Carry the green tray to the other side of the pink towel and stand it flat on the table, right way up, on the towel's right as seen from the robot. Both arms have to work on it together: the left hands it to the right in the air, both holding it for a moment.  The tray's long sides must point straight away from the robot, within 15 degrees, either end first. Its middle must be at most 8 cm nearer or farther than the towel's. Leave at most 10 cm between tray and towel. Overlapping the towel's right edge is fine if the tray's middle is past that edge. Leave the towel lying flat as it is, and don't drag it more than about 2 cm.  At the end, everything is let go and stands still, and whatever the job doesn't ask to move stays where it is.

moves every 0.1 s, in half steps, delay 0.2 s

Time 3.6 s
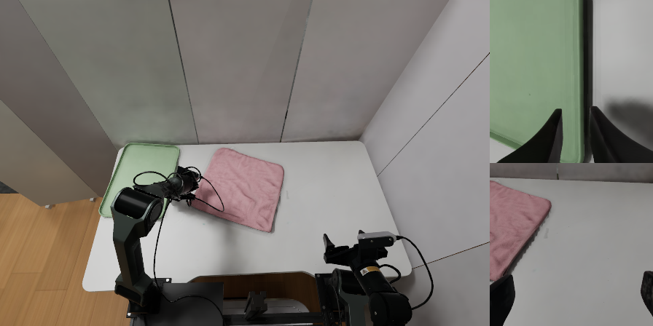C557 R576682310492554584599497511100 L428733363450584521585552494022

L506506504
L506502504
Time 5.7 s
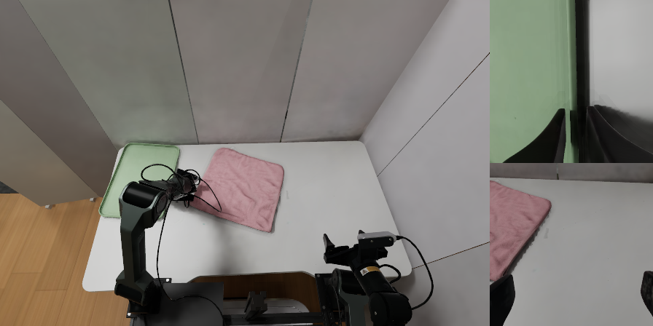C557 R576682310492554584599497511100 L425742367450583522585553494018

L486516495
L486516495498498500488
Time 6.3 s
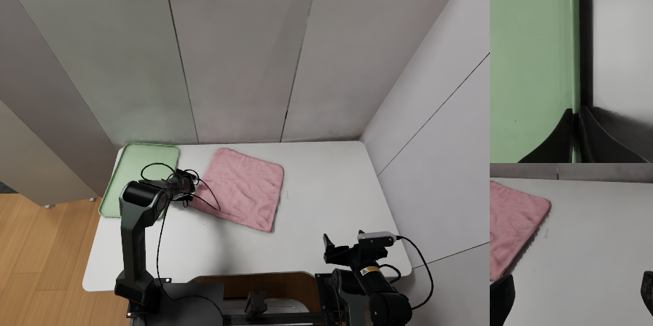C557 R576682310492554584599497511100 L423743367449583522584553494006

L492512492
L492512492
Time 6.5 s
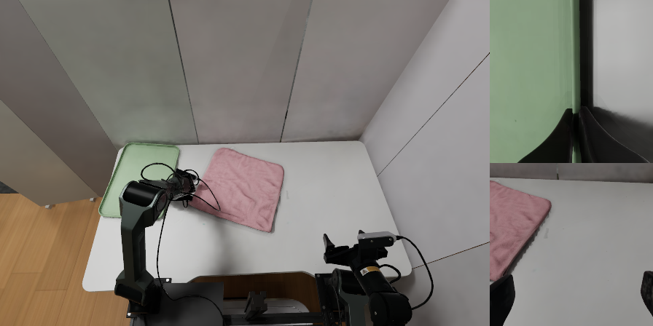C557 R576682310492554584599497511100 L423743367449583522584553494006

L492512492
L492512492
L492512492
L493512490
L491512490
L493512490
R509500514492494492491 L497482488498498510495
R519502529487490485491 L501452484497500522495
R524500535485488483495 L501436482499500526495
R522494543489488479490 L520434467501510522495
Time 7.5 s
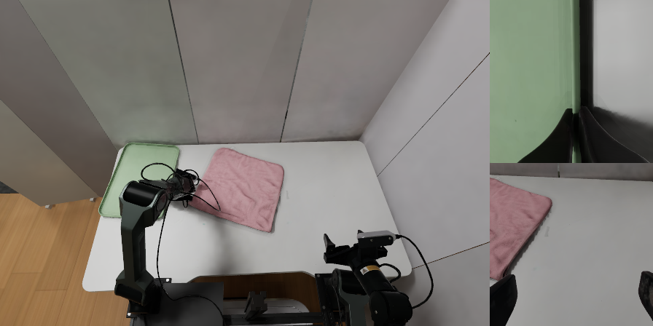C557 R576683310491557582599497513094 L423743367448582522584555494006

R518492547489486477490 L532434454503520516496
R514492547491486476495 L535438446505524514495
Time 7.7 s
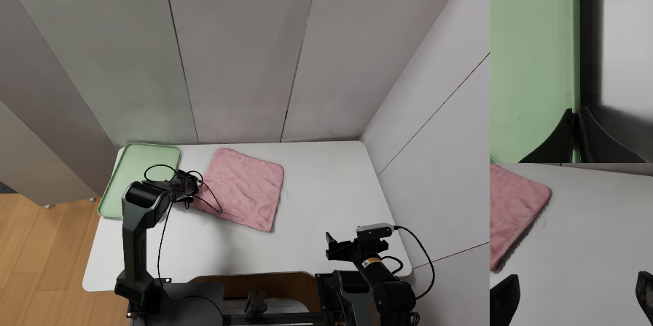C557 R578683313490562578598493518089 L424741365444580521580559492006

R505492552493482474490 L537440446507530514495
R497492558495480474491 L539440446507532514495
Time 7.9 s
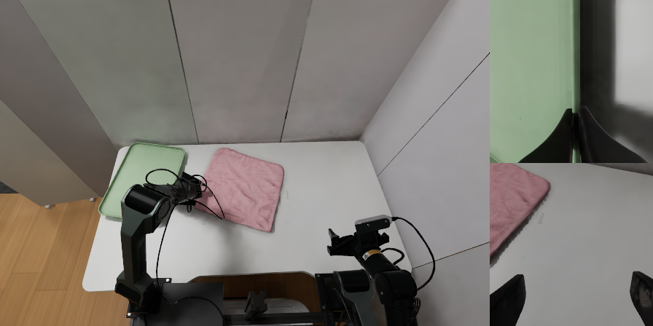C557 R579683315491565576597489521083 L427738362443579523579560488006

R496492550497482478495 L530446457507526512495
R485492553499478474490 L532444460509530512495
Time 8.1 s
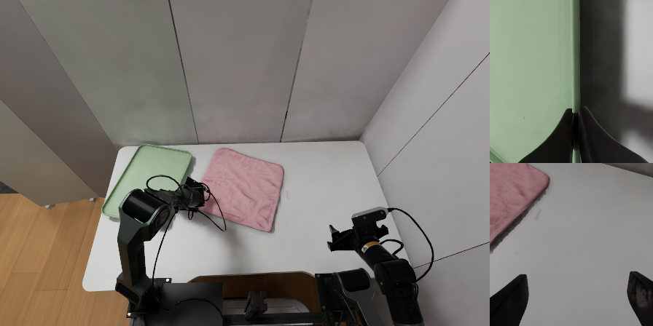C557 R580683319492568573595483526078 L432736357444578528576562481006

R477494559501474472490 L536440460511534513495
R480494547503480478495 L521448471511526511495
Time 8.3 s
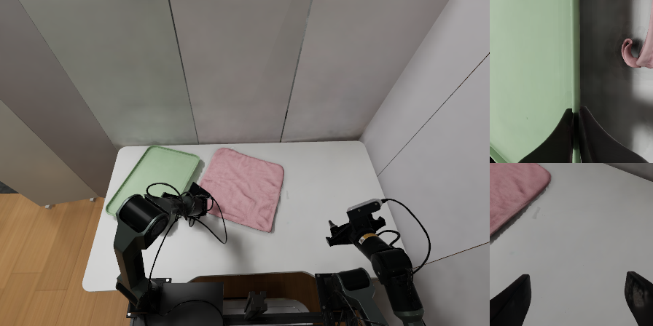C557 R579684323493570571593478531074 L436733352446577534573562473006

R472494549505480478490 L525448475511528511495
R463494552505476476490 L529446475511532511495
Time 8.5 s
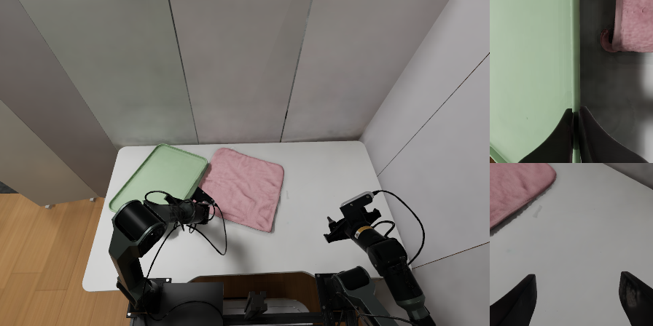C557 R577684327492572569587471540065 L441730347450576541569564465006

R447496557505468472486 L537442474509538510495
R437498557507464472490 L543442478510544508495
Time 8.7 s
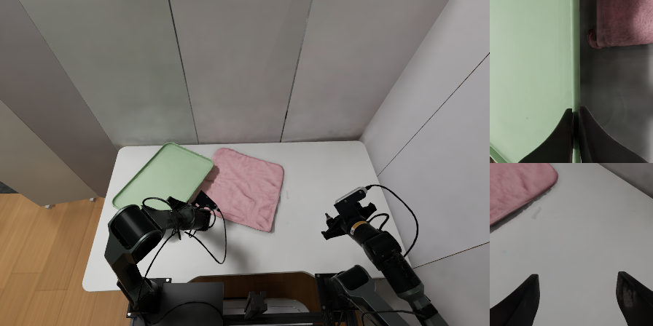C557 R575684331493572569583466545058 L444728345453575546565565461006

R427500550507462474486 L541442486510544508495
R424502546509462476490 L538444492510546506495
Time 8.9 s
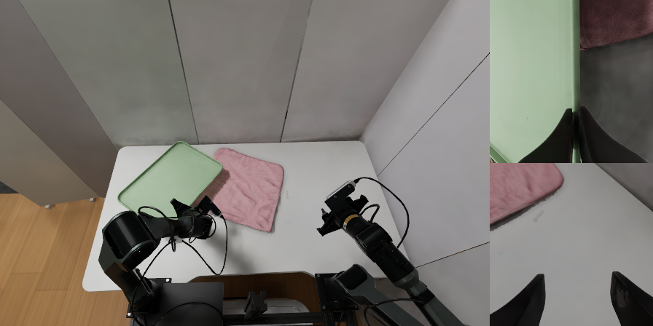C557 R571684335492573568575459552049 L449725342459575552560565454006

R416504540509462476486 L540446500508546504495
R412506534511460477490 L544448506508546504495
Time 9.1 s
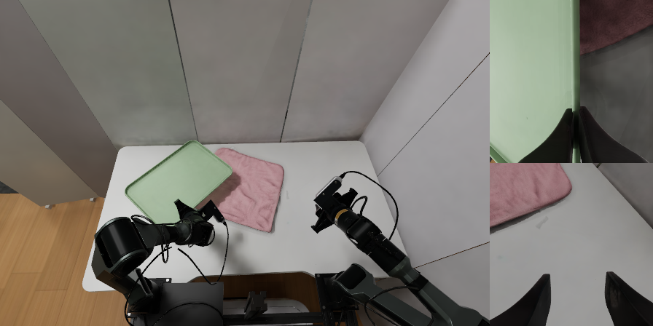C557 R566685338491573568568454557042 L452723340463574556555566448006

R439502523509472484495 L530458509508532504495
R437504517509474486490 L529458513508532502495
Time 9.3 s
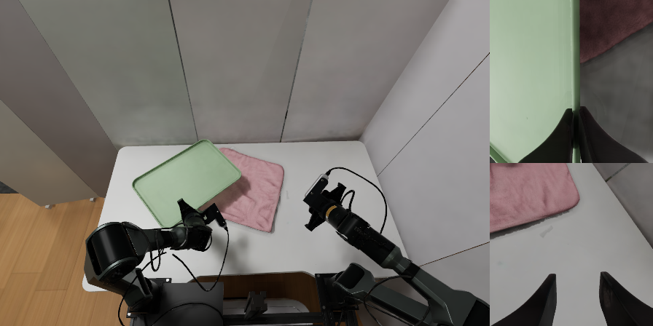C557 R558686341488572568556448565031 L456720339473574561546566441006

R427508512509470486491 L531456518508536502495
R437506511506474490495 L525460515508528502495
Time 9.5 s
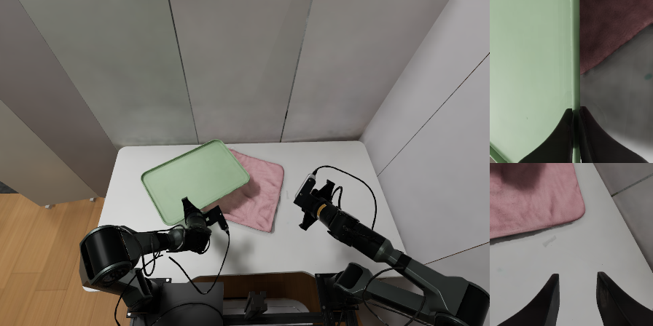C557 R553687343486572568547444568026 L460718339479574564539566436006

R432508507506472490500 L529458521508532500495
R424512502507468486500 L533454526508534500495
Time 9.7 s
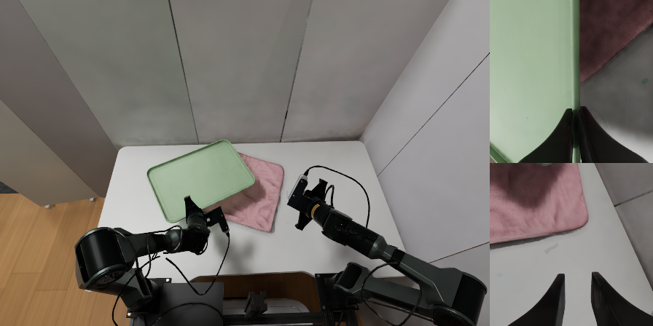C557 R548688344484571568540441571020 L462717340485574565533566433006

R434508501509474488500 L529456525510530499495
R434510499508472490500 L533454530510530499495
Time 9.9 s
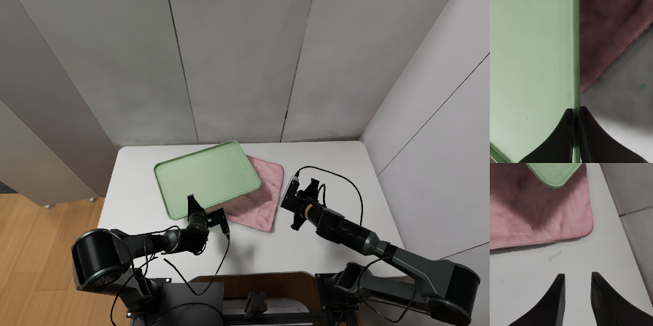C557 R543689344482572567533440573020 L465716340490575566527566430006

R434512495506474490500 L534452534510528497495
R432512493506472490500 L534450536508528496495
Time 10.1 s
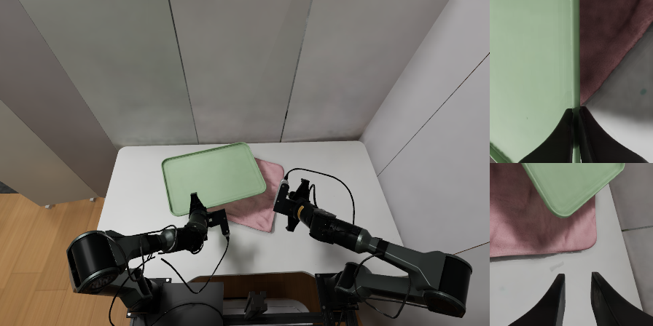C557 R538690344480571567526438574020 L467715341495575566521566428006

R452506496504482494500 L527454529510520497495
R462506494504484496500 L525456525510518495495
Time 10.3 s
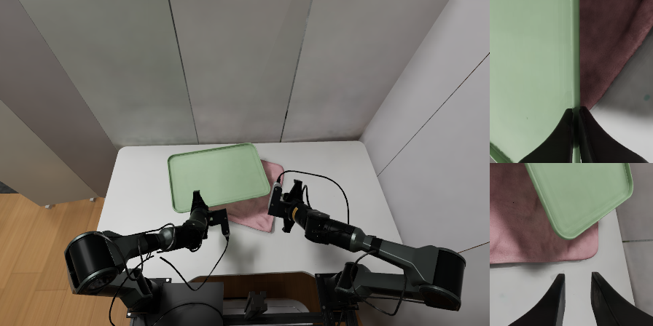C557 R534692343477571567519436575020 L469714342499575566516566426006

R464506494504486496500 L521458525508514494495
R464506492504486496500 L523456525508514494495
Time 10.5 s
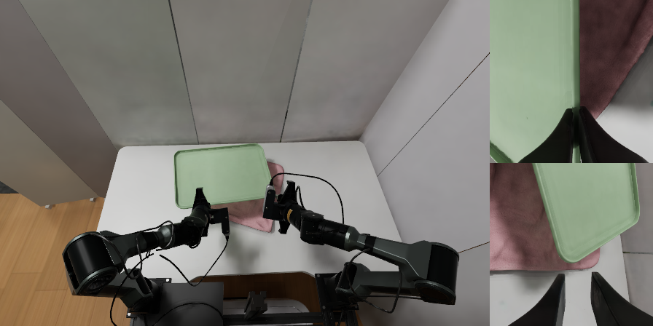C557 R529693342475571566512435575020 L471712344505575566509566425006

R468506494504488498500 L523456525510512495495
R472504495502490498500 L521458521508508492495
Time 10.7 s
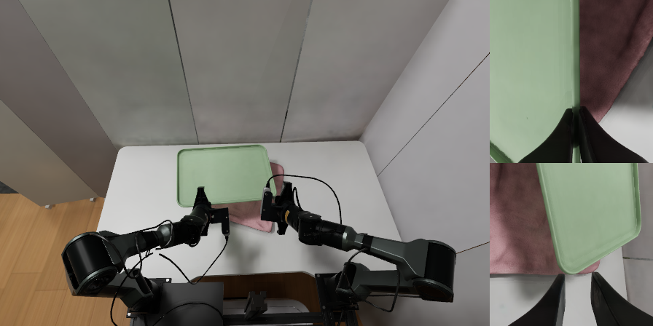C557 R527694342473571565508434575020 L472712345507575566506565425006

R474504495502490498500 L519460521508508490495
R474504495502490498500 L517460521508508492495
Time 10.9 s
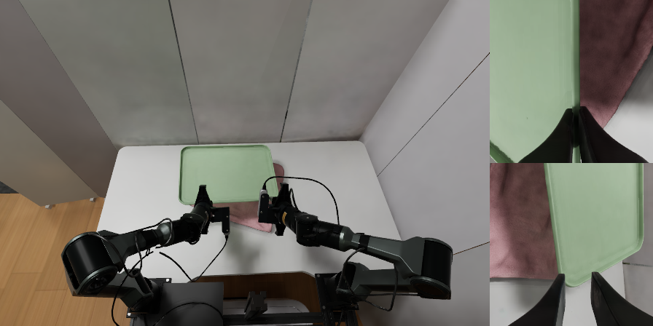C557 R525694341472571565505434575020 L474711346509575566503566425006

R476504495502490498500 L517460521508508492495
R476502497502490498500 L517460519508506492495
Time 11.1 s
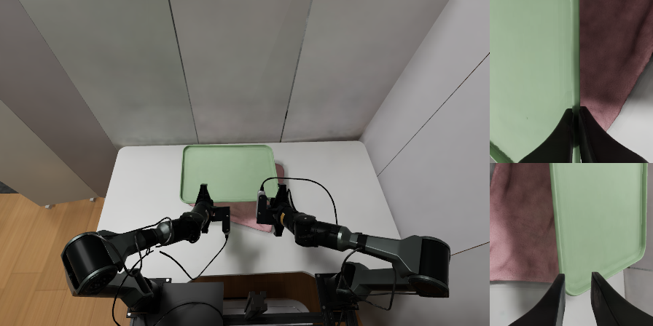C557 R523695341472571565504434575020 L474711346511575566501566425006

R482500499502492500500 L515462517508504490495
R486498499 L513464515506502490495
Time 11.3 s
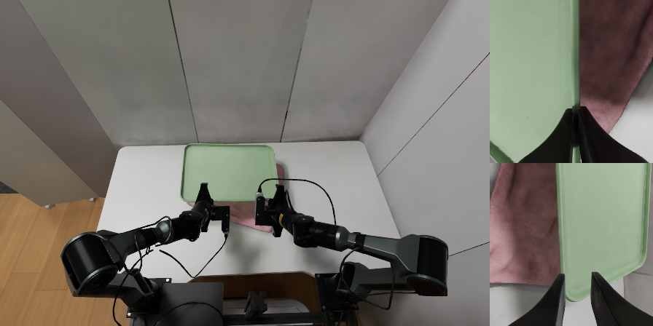C557 R522695340471571564501433575020 L475710347512575565499566425006

R490498500 L511466513506500490495
R494498500 L509464512508500492495
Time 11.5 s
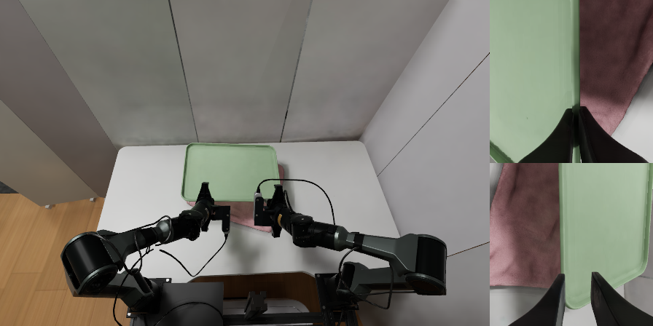C557 R521696340470571564501433575020 L475710347513575565498566425006

R494498500 L509464512508498492495
R494500500 L507470510506498492495
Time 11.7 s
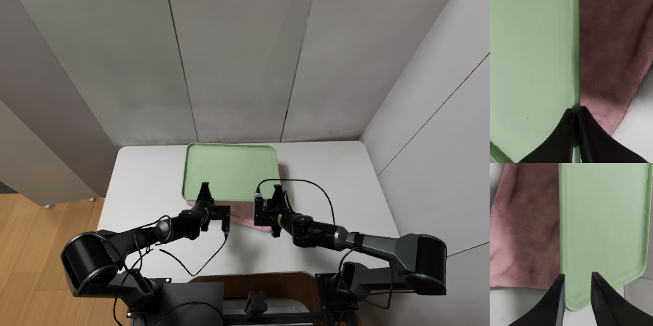C557 R521696340469571564500433575020 L475710347513575565498566425006

R494500500 L504480508504498496495
R496500500 L500492504
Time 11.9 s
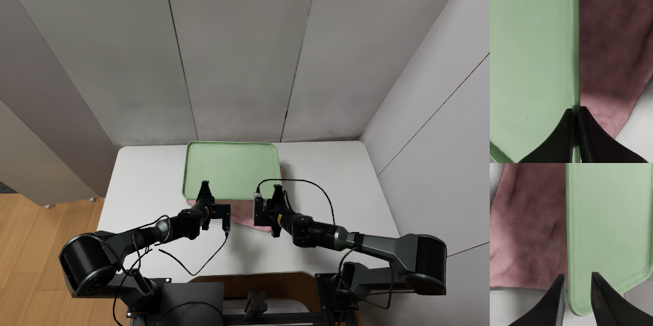C557 R520695340469571564500433574020 L476708348515573566500567426006

hold
hold
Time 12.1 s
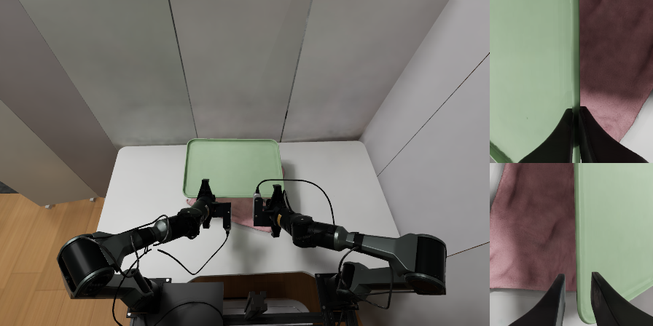C557 R520695340469570564499433574020 L477706349516572567501568427006

hold
R489516519500502498500
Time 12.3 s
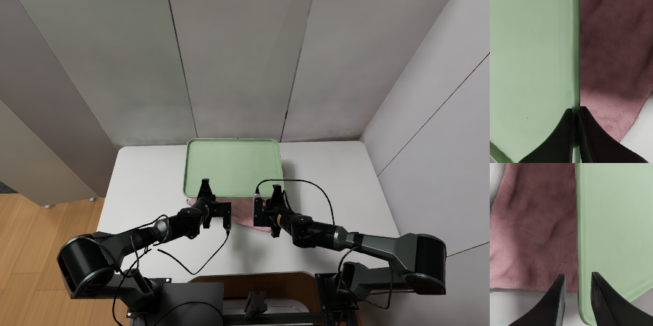C557 R520695340469570564499433574020 L477706349516572567501568427006

R482532537
R478542547502502498500
R480540547
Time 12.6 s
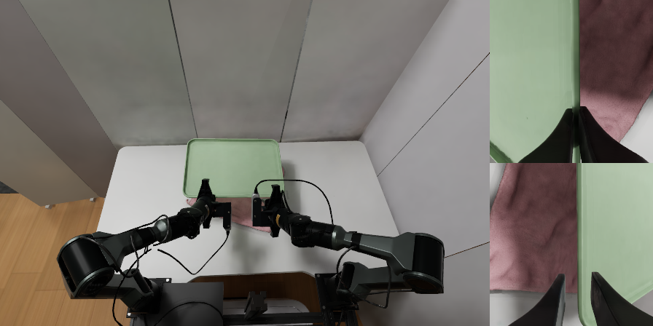C557 R519697341469571563498433574020 L477706349516572567501568427006

R484532539
R486524533
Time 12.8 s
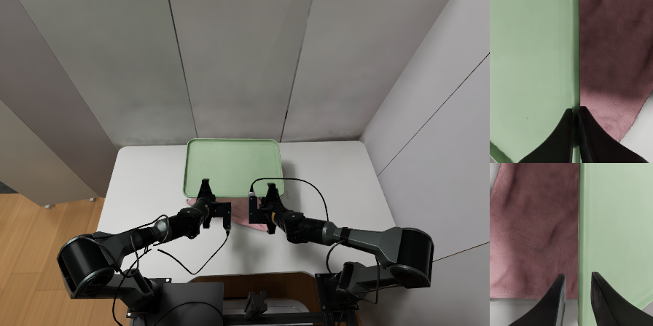C557 R517701344470571564497432574020 L477706349516572567501568427006

R491520528
R495516524
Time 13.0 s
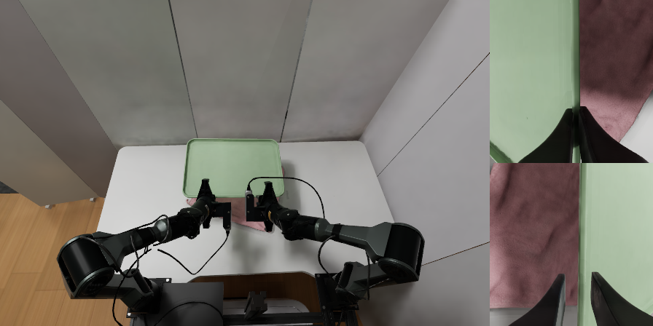C557 R515704347470571564496432573020 L477706349516572567501568427006

R497514520
R499510518
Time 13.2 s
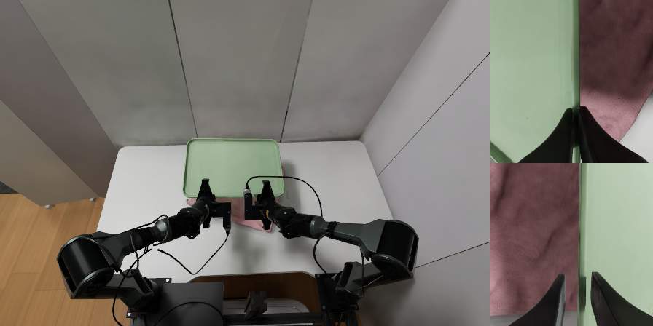C557 R514706349469571564496432573020 L477706349516572567501568427006

R499508516
R501508516
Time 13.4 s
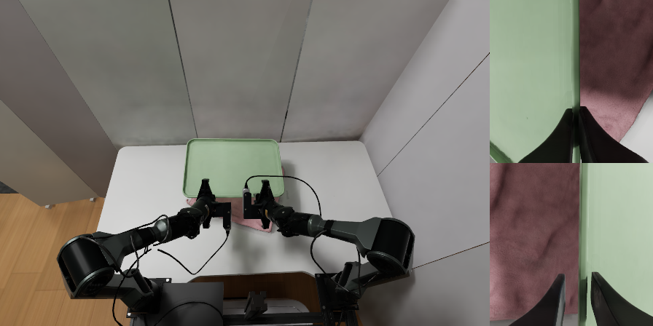C557 R513707350469570564496432573020 L477706349516572567501568427006

R501508514
R503504512
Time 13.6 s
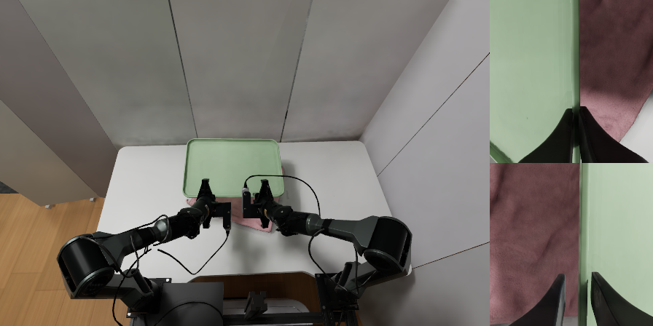C557 R513708351469570564496432573020 L477706349516572567501568427006

R504502508
R506498504500504502480
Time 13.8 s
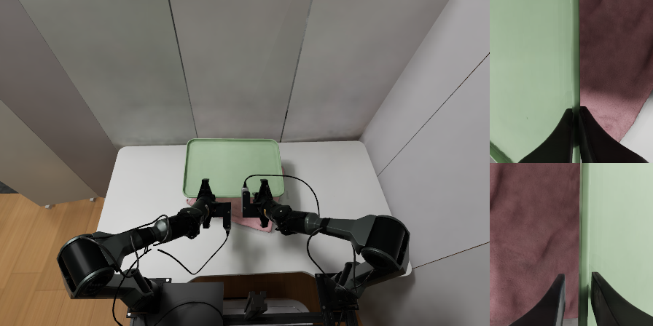C557 R512708352469570564496432573020 L477706349516572567501568427006

R508496502500504502480
R508496500500504500493
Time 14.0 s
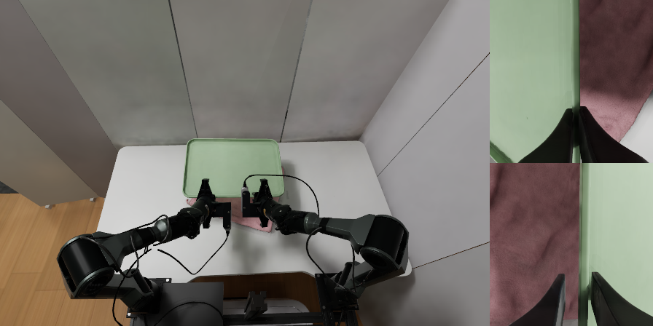C557 R512708352469570564497432573013 L477706349516572567500568427006

R510498500500504500495
R510498502500504500495
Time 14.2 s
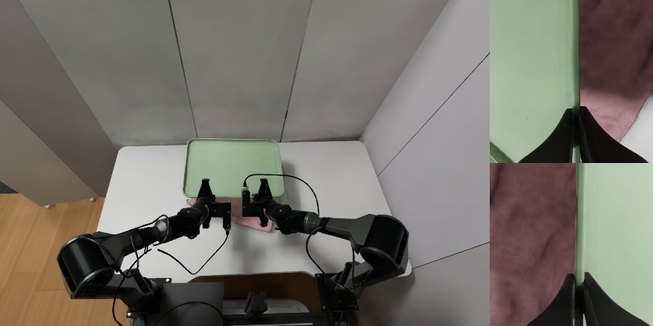C557 R512708353469570564497432573006 L477706349516572567500568427006

R508498500498504500495
R508498500
R508498500
R506498500
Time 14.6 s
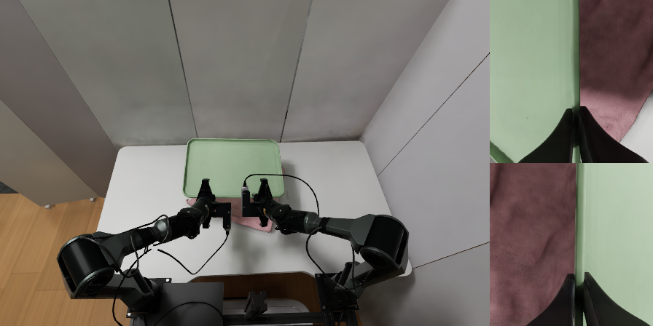C557 R512708353469570564497432573006 L477706349516572567500568427006

R506500500
R506498500
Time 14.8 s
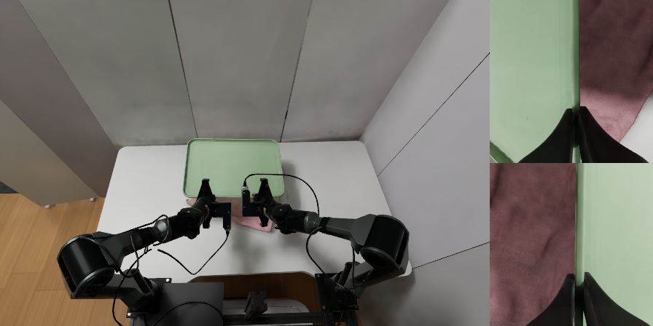C557 R512708353469571564497432573006 L477706349516572567500568427006

R506498502
R504500500
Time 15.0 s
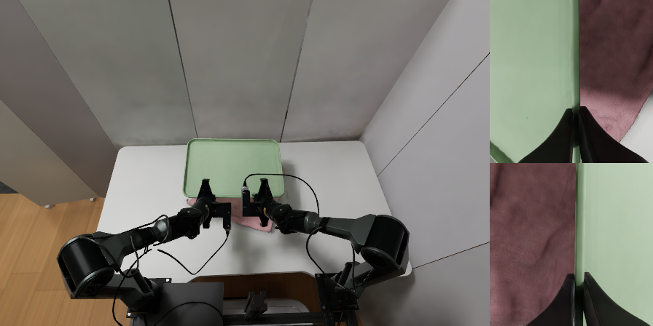C557 R512708353469571564497432574006 L477706349516572567500568427006

hold
hold
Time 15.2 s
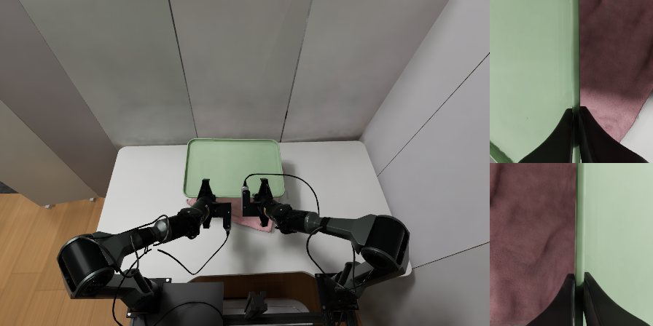C557 R512708352469571564497432574006 L477706349516572567500568427006

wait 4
L498500500500500498529
L498500500500500498529
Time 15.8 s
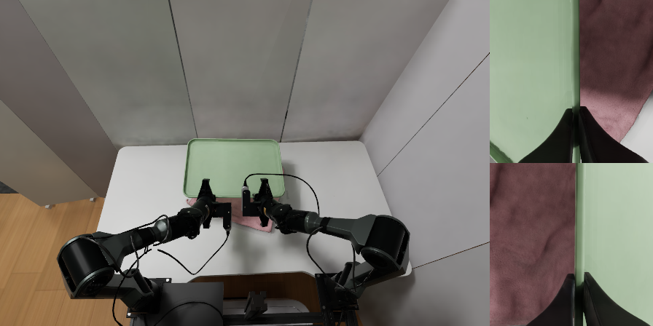C557 R512708353469571564497432574006 L477706349516572567500568427006

L498504498500502502521
R494490506506496500495 L500514492498506508500
